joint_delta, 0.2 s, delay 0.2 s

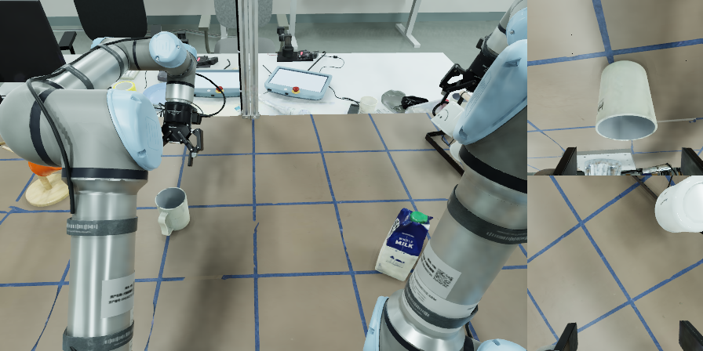R joints 58 -78 83 -99 -80 -1, 601 -538 292, 13 10 -99, -51 -84 -16, 88. L joints -95 -136 -53 -125 93 4, 568 214 154, -69 11 -72, -16 -99 0, 88. Camera -125 1 773, 72 -3 -69, -4 -100 1

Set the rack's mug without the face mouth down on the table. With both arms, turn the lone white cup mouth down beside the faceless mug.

R403627433423539481500 L494460533469505497500
